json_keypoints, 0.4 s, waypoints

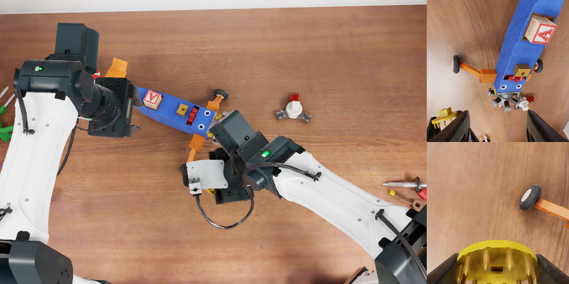R 242 15 105, 9 43 -90, 98 12 15, 55. L 343 165 215, 20 -35 -92, 95 -14 26, 44. Camera 24 20 904, 36 0 -93, -3 -100 -1
{"right": {"points": [231.0, -35.7, 213.4, 204.7, 10.9, 99.6, 278.3, 20.0, 111.1]}, "left": {"points": [319.0, 206.8, 324.8, 373.7, 160.5, 223.4, 312.6, 169.5, 206.5]}}

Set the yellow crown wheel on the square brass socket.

{"right": {"points": [264.9, -28.3, 234.2, 254.8, 63.8, 156.0, 287.6, 68.1, 164.3]}, "left": {"points": [274.9, 265.5, 305.0, 329.8, 179.3, 235.1, 271.4, 178.6, 216.9]}}
